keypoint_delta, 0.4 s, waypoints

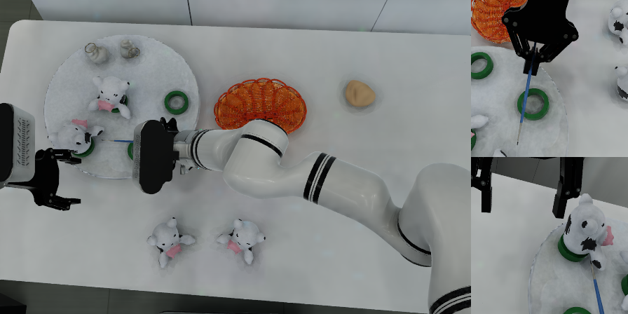R -147 792 264, -55 78 30, 4 -33 94, 3. L -276 758 185, 42 90 10, 6 9 -99, 62. Camera 925, 0 96 29, 100 0 0

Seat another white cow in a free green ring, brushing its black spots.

R474504504501498506501500498 L535562428564454487518500485
